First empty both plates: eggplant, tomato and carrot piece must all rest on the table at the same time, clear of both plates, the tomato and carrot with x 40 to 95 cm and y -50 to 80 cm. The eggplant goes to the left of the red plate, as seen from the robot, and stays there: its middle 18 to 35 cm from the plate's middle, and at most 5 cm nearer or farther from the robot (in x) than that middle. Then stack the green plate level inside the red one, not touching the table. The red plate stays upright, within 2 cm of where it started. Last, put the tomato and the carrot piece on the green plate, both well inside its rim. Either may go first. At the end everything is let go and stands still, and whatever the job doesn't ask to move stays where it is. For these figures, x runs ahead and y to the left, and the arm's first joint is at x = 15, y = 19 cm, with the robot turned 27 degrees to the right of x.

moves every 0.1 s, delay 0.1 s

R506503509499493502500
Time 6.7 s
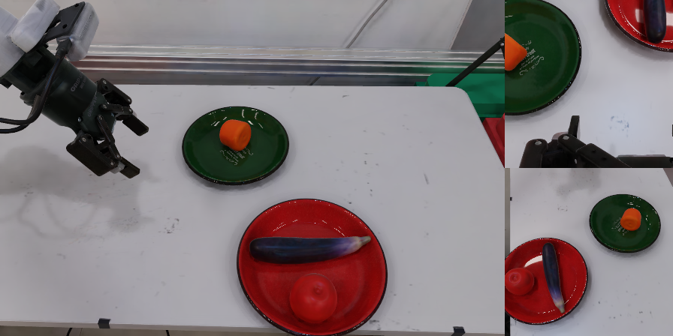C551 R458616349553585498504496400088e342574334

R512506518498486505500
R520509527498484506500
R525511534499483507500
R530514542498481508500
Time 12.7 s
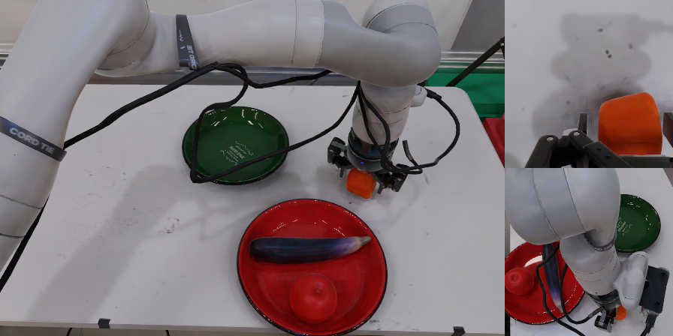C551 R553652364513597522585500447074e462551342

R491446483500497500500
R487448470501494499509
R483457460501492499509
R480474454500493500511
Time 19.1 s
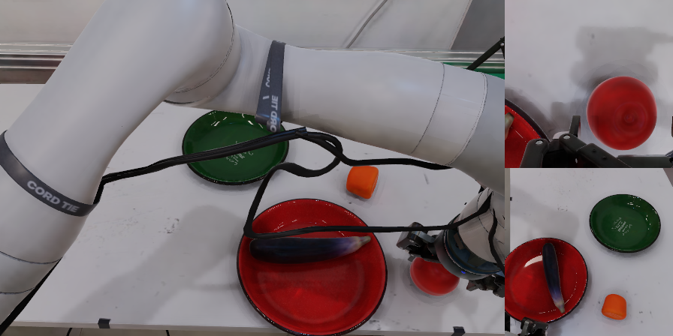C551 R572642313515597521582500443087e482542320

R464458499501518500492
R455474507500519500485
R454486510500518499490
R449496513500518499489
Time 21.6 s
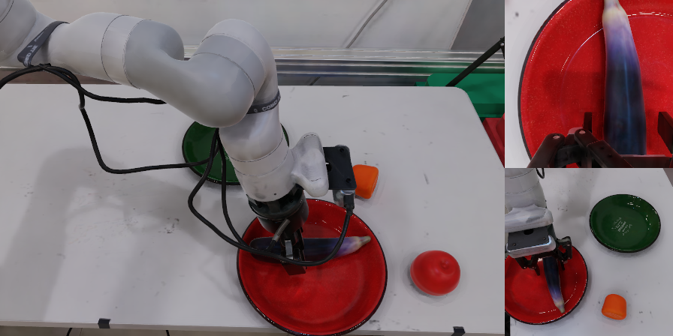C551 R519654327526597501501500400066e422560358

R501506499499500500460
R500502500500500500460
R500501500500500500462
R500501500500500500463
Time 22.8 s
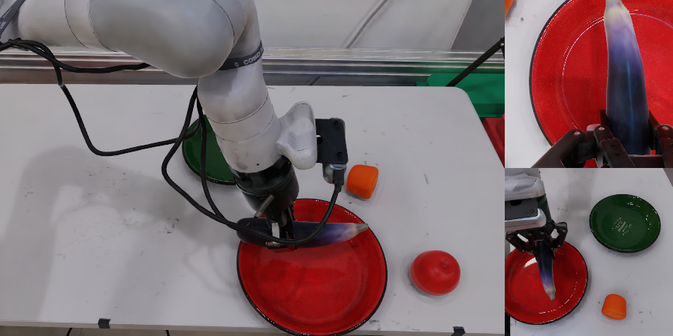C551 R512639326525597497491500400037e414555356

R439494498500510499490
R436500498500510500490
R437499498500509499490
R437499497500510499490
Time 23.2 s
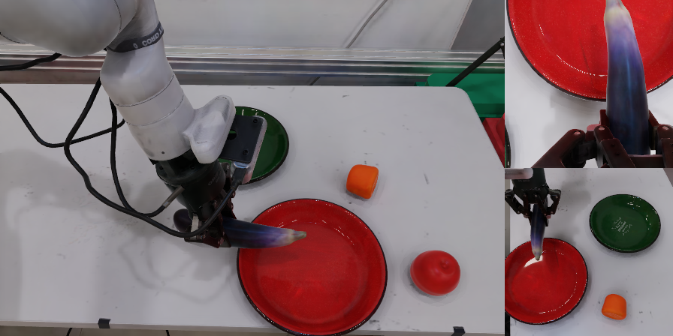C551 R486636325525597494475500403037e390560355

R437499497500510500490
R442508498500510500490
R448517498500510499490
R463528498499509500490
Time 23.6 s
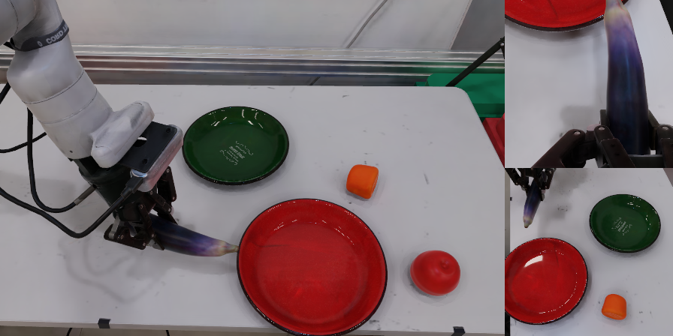C551 R460639325524597490458501409037e366571349

R477535498499508500490
R490534498499508500490
R496531498499507500490
R499522499499504500490
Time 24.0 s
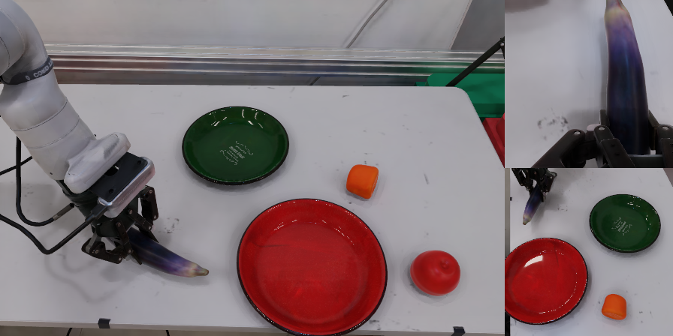C551 R454652325523597487447501415037e358581347

R499516499
R500509500500500500528
R499504499500500500528
R499501499500500500524
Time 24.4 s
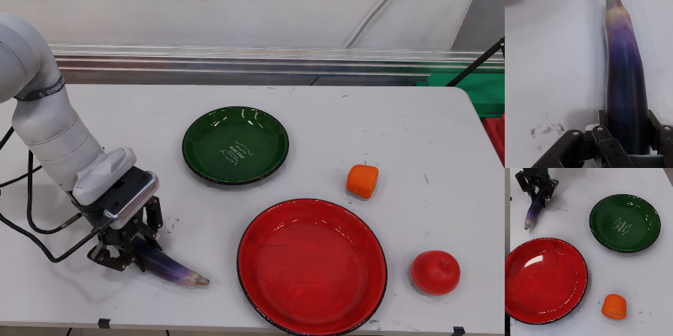C551 R454656325522596486447500415058e357584347

R500501500500500500506
R500500500
hold
R497489501
R495478502
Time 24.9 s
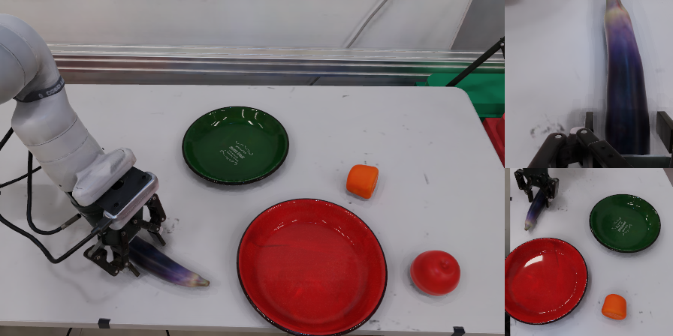C551 R453655325522597486447500415063e357583346

R492464509499497500500
R490455514497494500500
R491460523492484498493
R493469528488475497493
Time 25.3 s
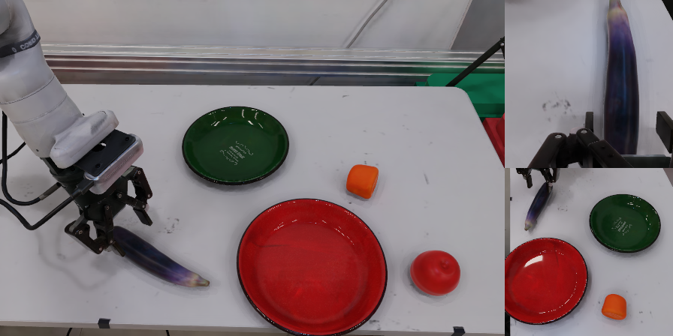C551 R450642329523596484453496412062e355579345

R493481534486472497482
R495488537486473496486
R496496539486472497479e486505489
R496500540486472497486e488504490
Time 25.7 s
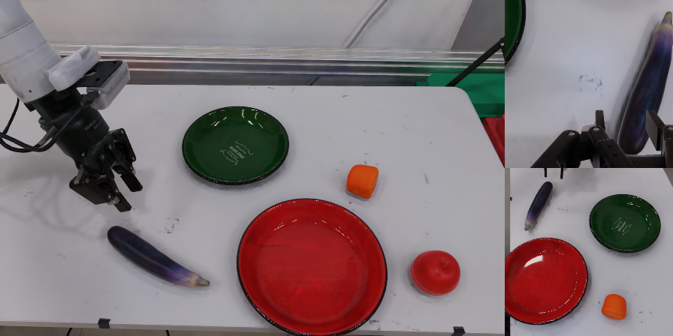C551 R449634345536590476495476403039e349582341

R497500541486472497486
R497501541486472496493
R497502540486472497500
R497502540486472497500
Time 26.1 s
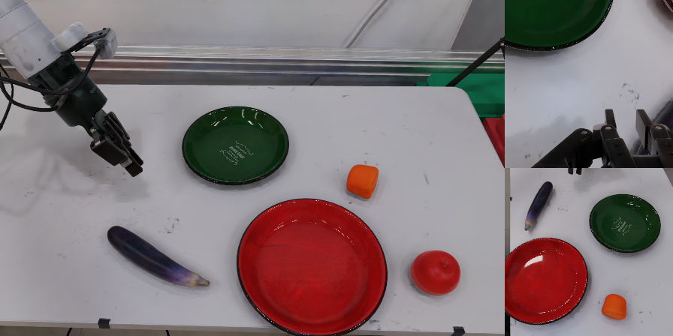C551 R448634360548584476527460413026e346584339

R498502540486473497500
R498503540486473496500
R501506540486473496500
R503509539486473497500
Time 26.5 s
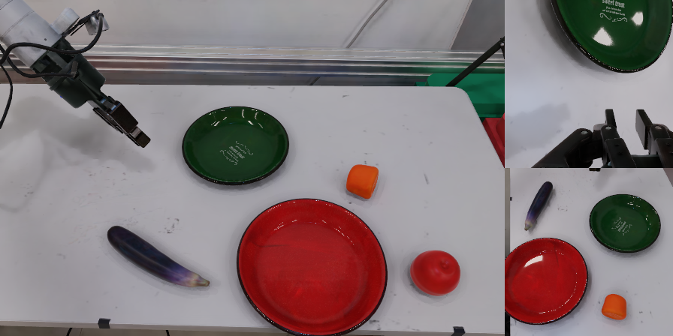C551 R449635379561577482558441444026e345586338

R506512531487475498500
R509513524489477497500
R510513516490480497500
R509513510490482498500
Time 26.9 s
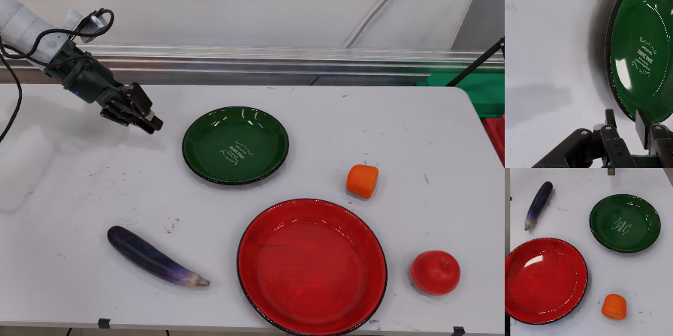C551 R453640390568572491569432478026e343589336

R510513505492484499500
R511513502493486499500
R506508500496493499500
R501503500
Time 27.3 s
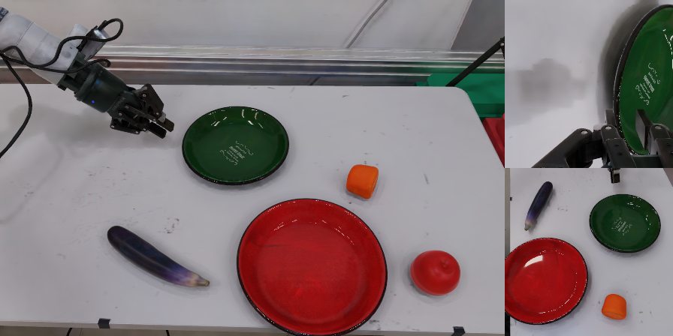C551 R457644391570571497571430497026e341591334

hold
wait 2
R507506500
R514511500
R520516500
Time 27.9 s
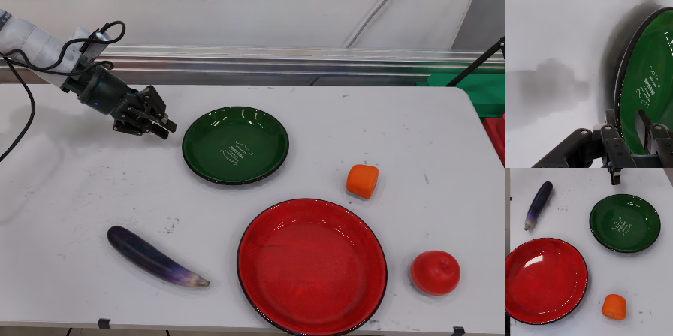C551 R459646391571571497571429498026e341592335

R522517500
R519517499
R516516499
R511512500
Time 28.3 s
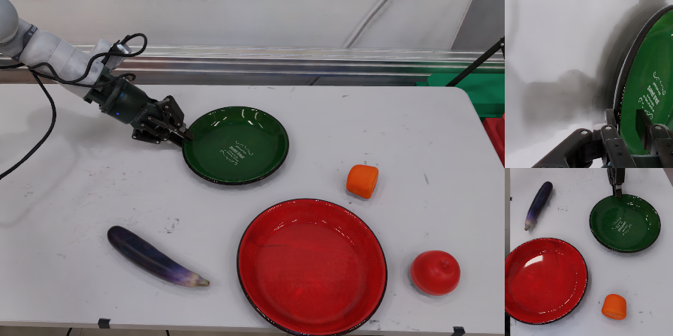C551 R467652391571571497571429498026e344592337

R509509499
R505505499500500500473
R502503499500500500473
R501501500500500500485
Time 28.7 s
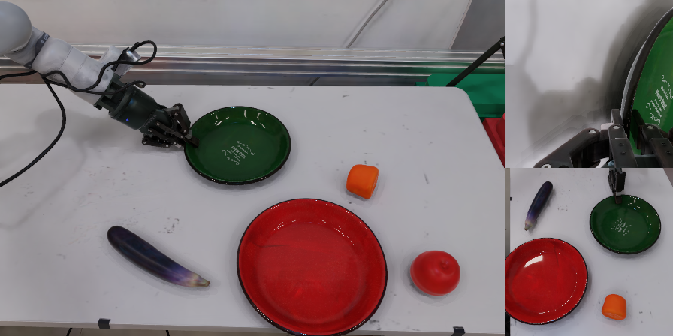C551 R469655391571571497571429497008e345593338

R501500500500500500492
R501500500500500500492
R500500500500500500492
R500491500
R500482500
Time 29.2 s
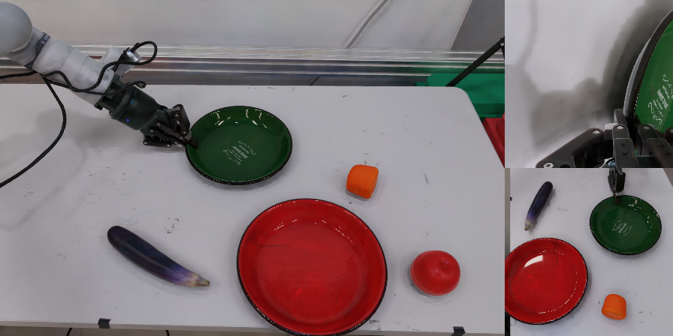C551 R469654391570571497571430498008e346592339

R502466501
R503454501
R512451488502504499492
R520454475501509499492
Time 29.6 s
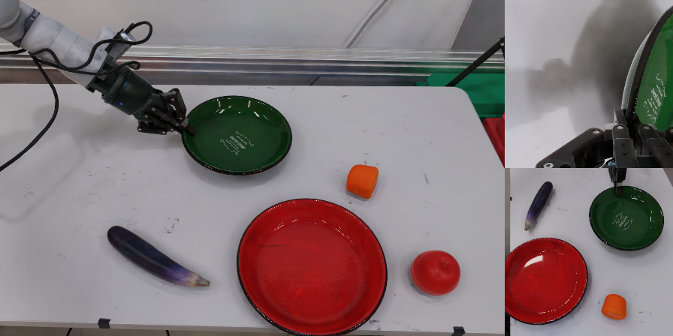C551 R470640389570571496571430497008e347588340

R529472461500512499492
R534487456501513499492
R535497450500513500492
R535498451500513500492
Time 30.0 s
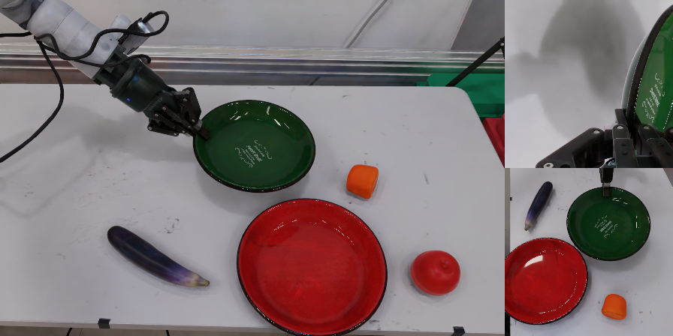C551 R481633371568571484569430484008e353584344

R536497451500514500492
R535498452500514500492
R534498454500513499492
R531498456500513499492
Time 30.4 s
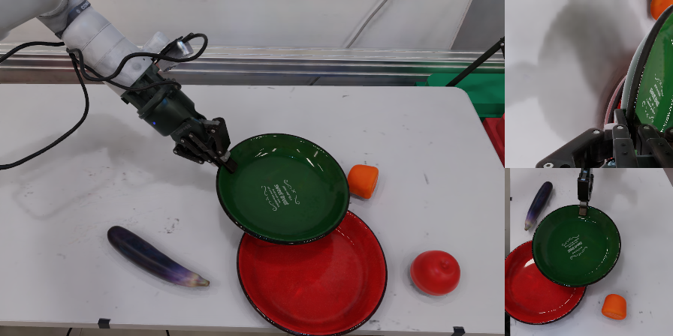C551 R494633351564571471565430472008e362581349

R527503462500513500492
R524508466500512500492
R517517476500511500492
R512522484500511499492
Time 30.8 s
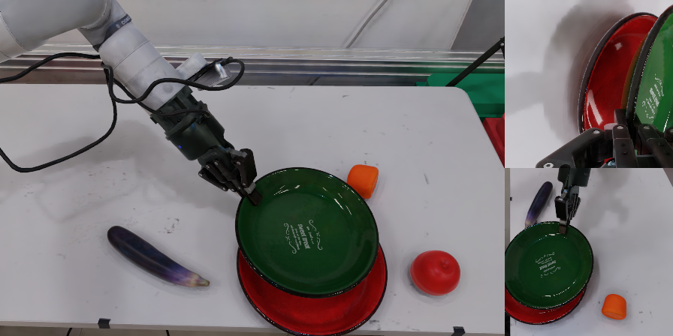C551 R502637337558571460559430460008e371581353

R506523493500506500492
R503521496
R501515499
R501512499
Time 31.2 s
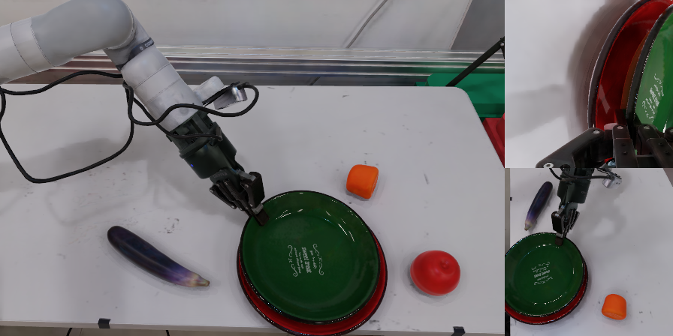C551 R504646336556571457557430457008e374584355

R501505500500500499514
R501502500500500499508
R500500500500500500506
hold
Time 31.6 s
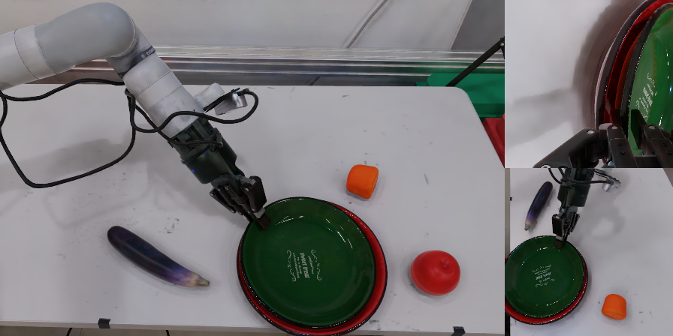C551 R504647336556571457556429457016e374586355

hold
hold
R493492505
R487484509
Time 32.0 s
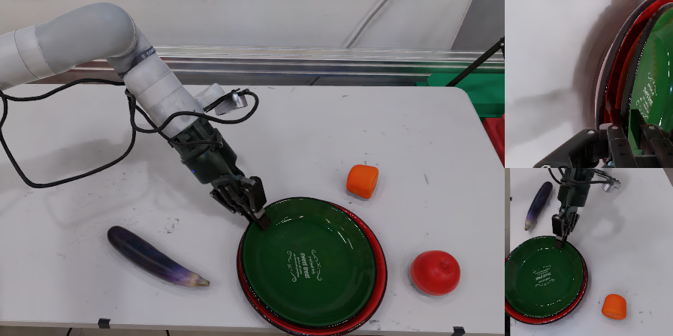C551 R503646336555571457557430457016e374584355

R485467513502499501513
R485456513504498502513
R507458514509497506538
R528468514512496510531
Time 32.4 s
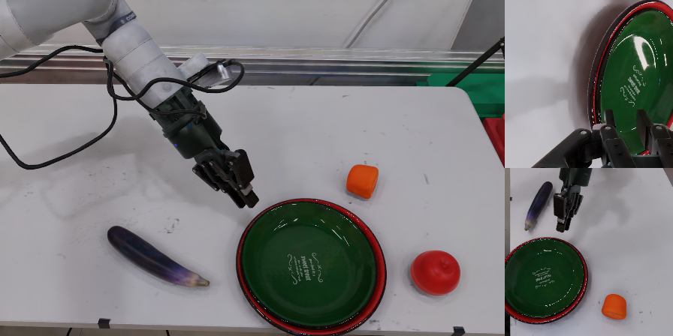C551 R499633342554576463562435456039e377575354

R544482513514497511540
R548494515514497511531
R549502516513497511520
R548502515513497510506
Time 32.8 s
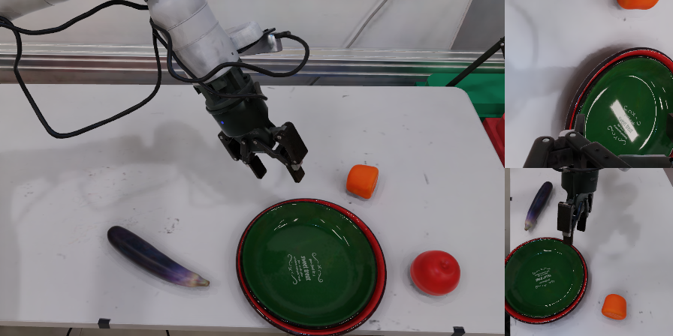C551 R517629348543589482573455449085e399557355

R546503514512497510500
R546502514512497510500
R545504514512497510500
R544505513512497510500
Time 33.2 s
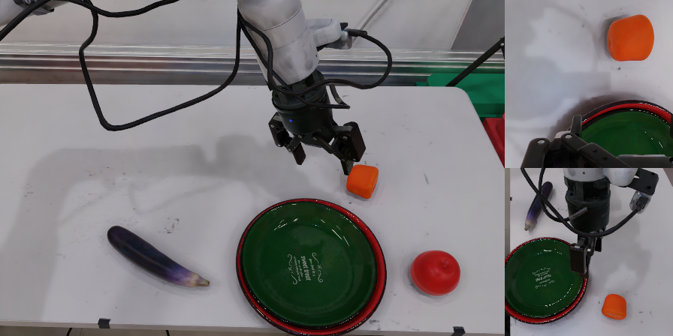C551 R533630353532595498580471447085e424546351

R540510513512497511500
R538514513512497511500
R527519510511497510500
R518522506509497508500
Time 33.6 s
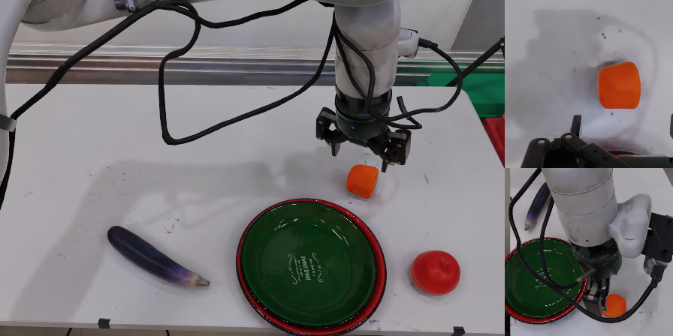C551 R550635359517597518586495449085e452541341

R508513503505499504500
R503504500
hold
hold
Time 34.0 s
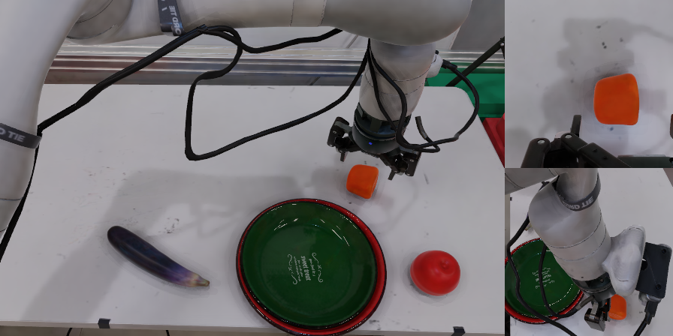C551 R552638360513597522586500450085e461542338

hold
R501509503500501500500
R501518506500503500500
R501528508499503501500
R502532509499503501500
R503531507
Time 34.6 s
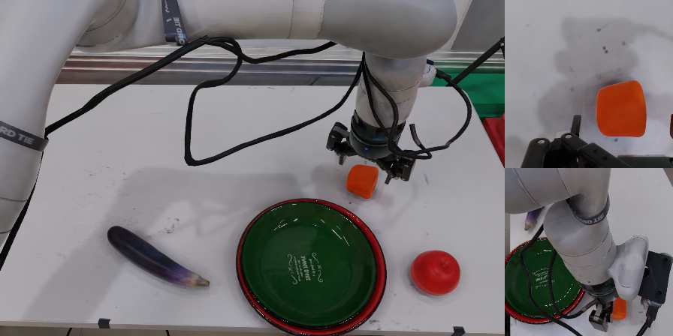C551 R553647363514597522584500446085e461546340

R503526504
R502519503
R502515503
R501509502500500500460
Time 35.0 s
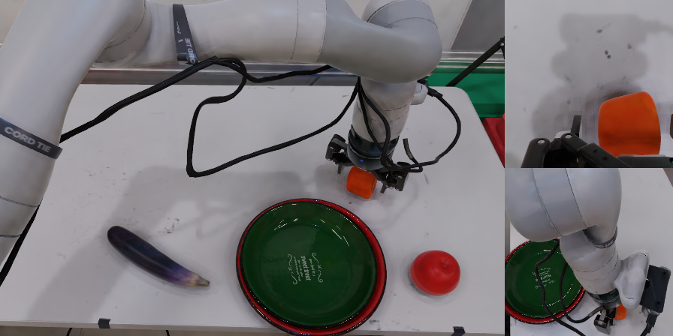C551 R554655365514597521584500446085e463551341

R501505500500500500460
R500502499500500500460
R500501499500500500460
R500501500500500500460
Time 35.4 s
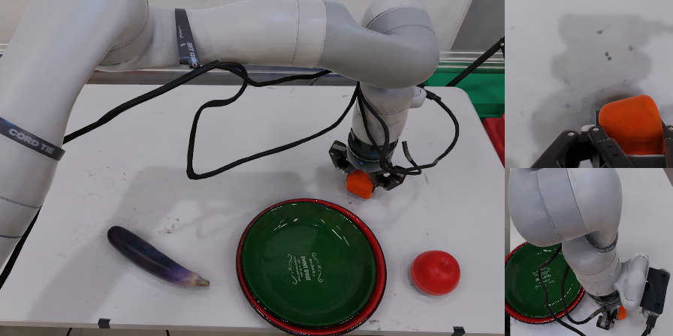C551 R554656365514597522584500446046e463552342

R500501500500500500460
R500491500500500500460
R500481500
R496465493500502499490
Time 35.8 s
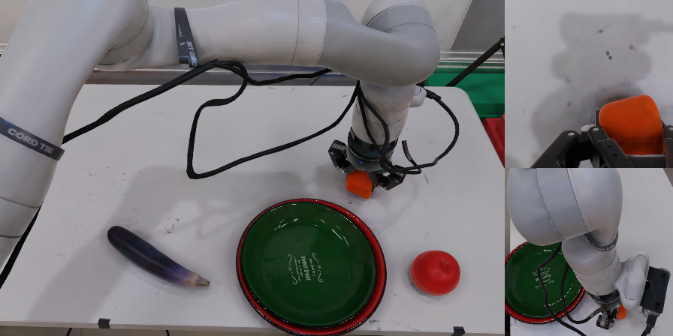C551 R554653365514597522584500446045e461550341

R491457485500504500490
R482466475500504500490
R477480467501504500490
R473493462500505500490
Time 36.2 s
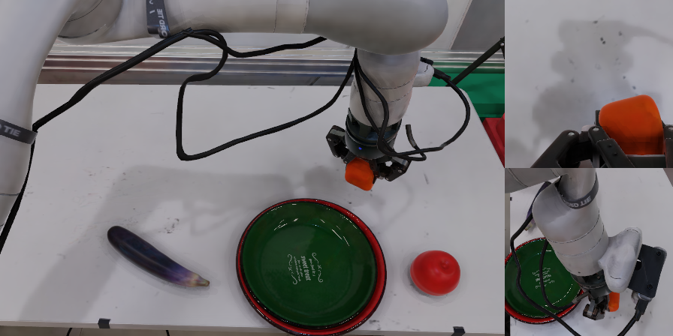C551 R547641355515597521581500442045e455541340

R474496462500505500490
R472500461500504500490
R472501459500505500490
R475510464500506500490
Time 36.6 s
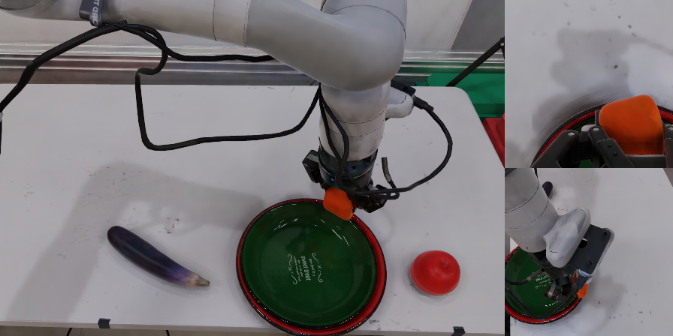C551 R537640341516597520578500437045e447535340

R478518469500505499490
R487525481500503500490
R494526492
R499523498
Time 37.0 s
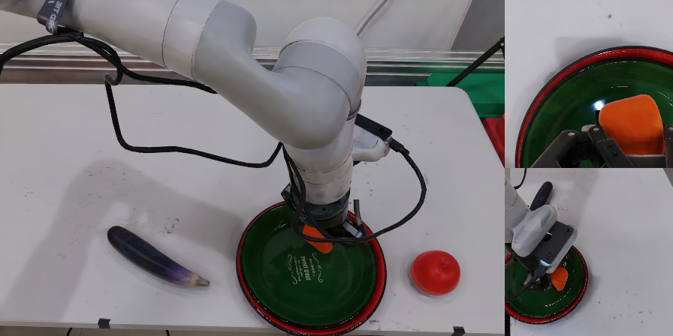C551 R529649332517597520575500433045e442535342

R499518498
R500509499500501500530
R499505499500501500530
R500502500500500500526
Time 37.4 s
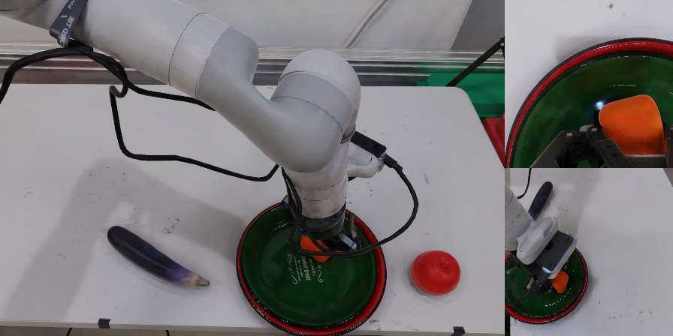C551 R529653331517597519574500433067e443537343

R500501500500500500507
hold
hold
R498489497
R496478495
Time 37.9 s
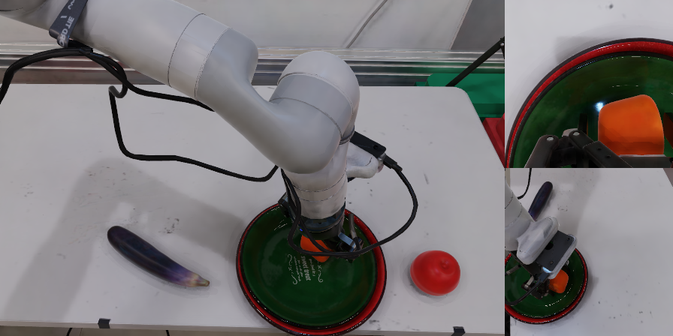C551 R529653331517597519574500433074e443536342

R498460491500499500500
R500449488
R521452483500497499512
R539461479500495499512
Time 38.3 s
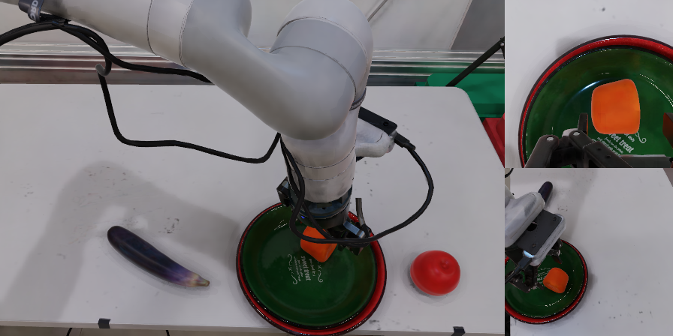C551 R529637327517597519575500434076e443530337

R553480476500495500510
R558493478501495501500
R557502479500496501500
R554503480500496501500
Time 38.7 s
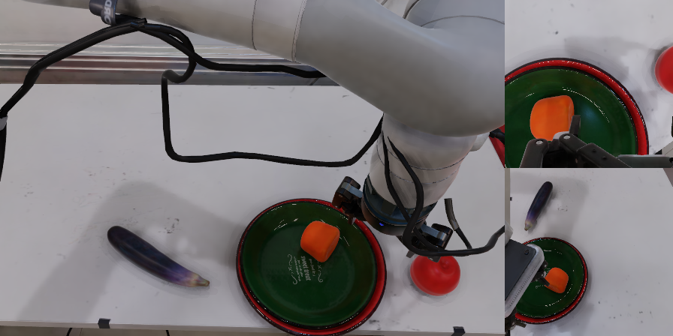C551 R552629317516597521580500441087e463527324

R549508485500496500500
R547513485500496500500
R532519492500496501500
R520522496
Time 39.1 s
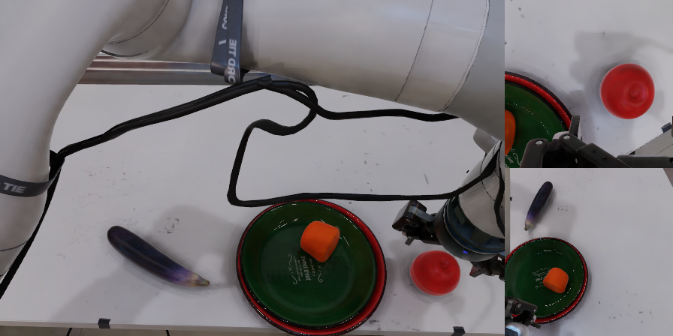C551 R570633311514597522584500446087e479532314

R508515500
R503505500
hold
hold
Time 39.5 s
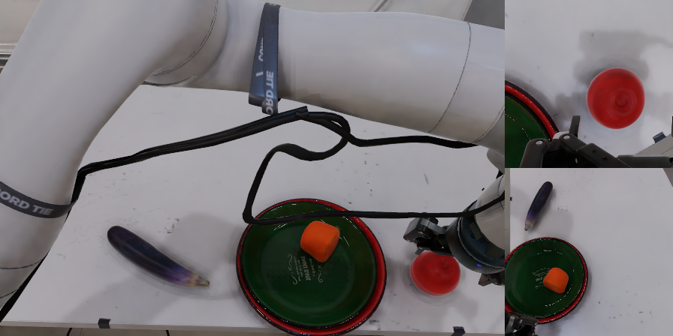C551 R572637311514597522584500446087e484536313

hold
R501510503
R502519506500499500500
R503529508
R503532509
R503531506
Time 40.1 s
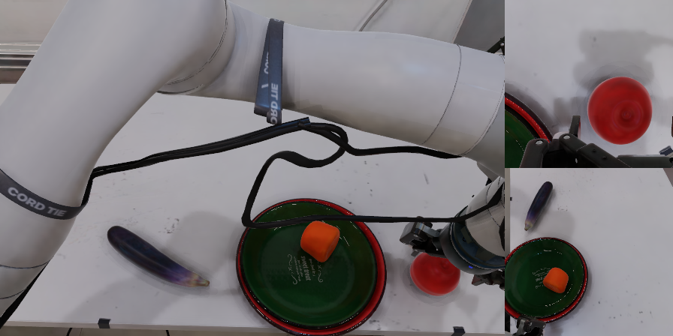C551 R573646315514597522585500447087e486540314

R503526504
R502519503e503516509
R501515502e502514509
R501509501499500500460
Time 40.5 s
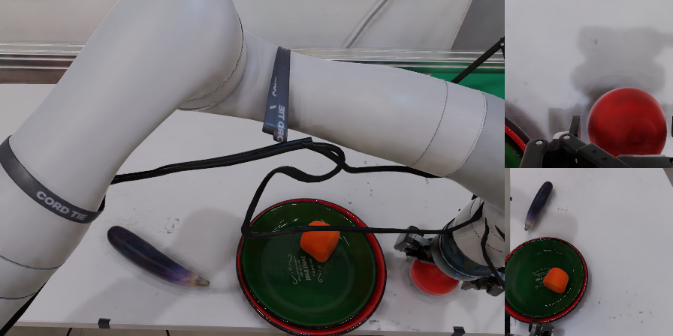C551 R574655316513597522585500447087e487546317

R500504501500500500460
R500501501500500500460
R500501500500500500460
R500501500500500500460
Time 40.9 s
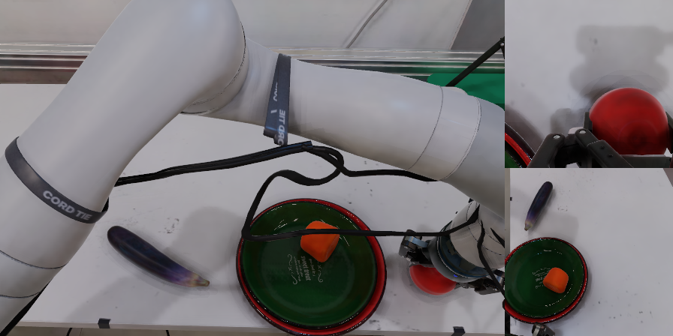C551 R575656317514597522585500447065e488547318

R500501500500500500460
R500491499
R500482499
R495465500500501499490
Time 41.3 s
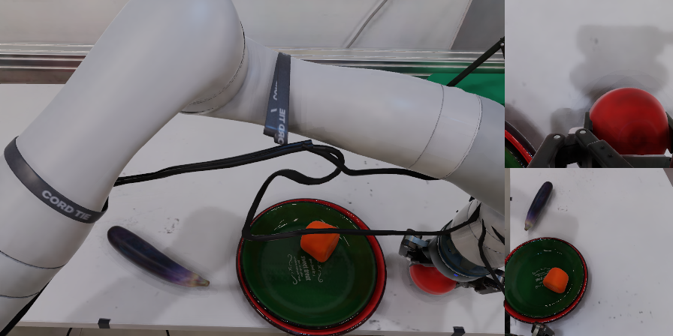C551 R574654316513597522585500447065e487546318

R490454500500503499490
R476459500500503500490
R464470497500503500490
R457485496500503500490
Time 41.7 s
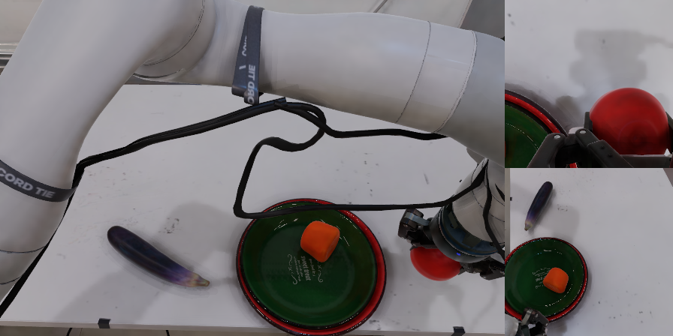C551 R565638315514597521582500443065e477536320

R457492497500503499490
R455497497500503500490
R455497496500503500490
R452498496500503500490
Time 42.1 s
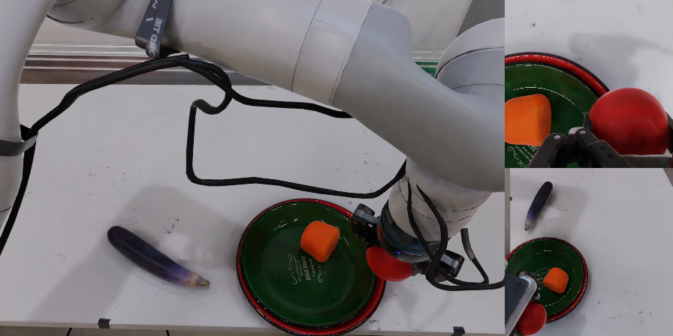C551 R550637314515597520580500440065e464530327

R450498495500503499490
R449502496500504499490
R450506496500504500490
R461517497500503500490
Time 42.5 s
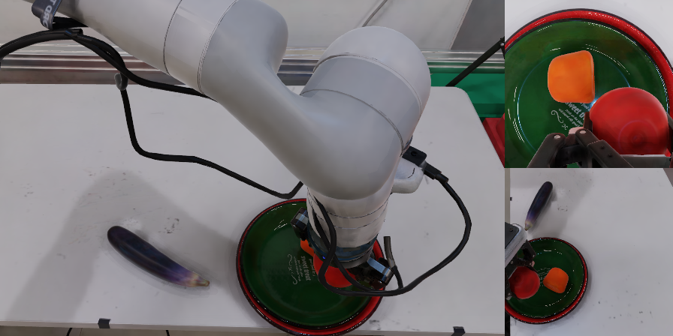C551 R527638313516597519576500435065e447527334

R472526497500504499490
R485530498
R493528499
R499521499
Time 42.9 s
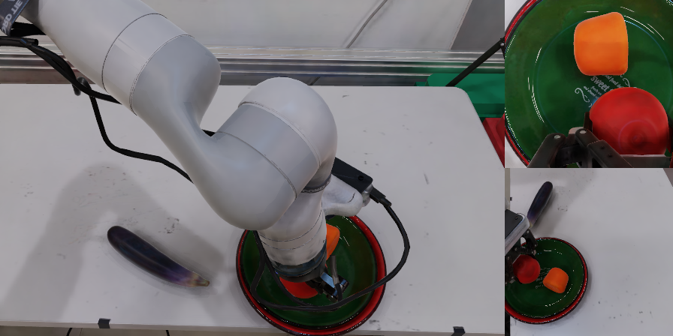C551 R519647313518597519574499433065e441529338

R499516499
R500508500500500501523
R500504499500500501523
R500501499500500500520
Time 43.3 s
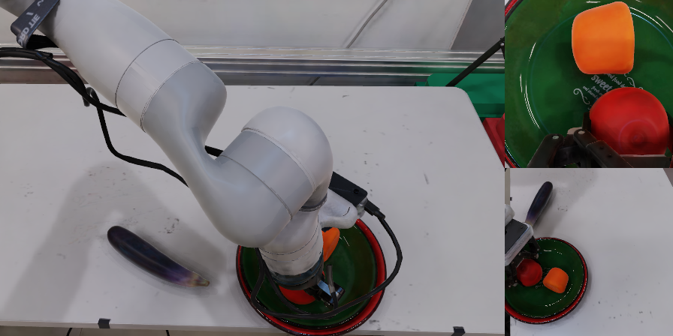C551 R519653312517597519574500433083e444532339

R500501500500500500505
hold
hold
R498490498
R497481496
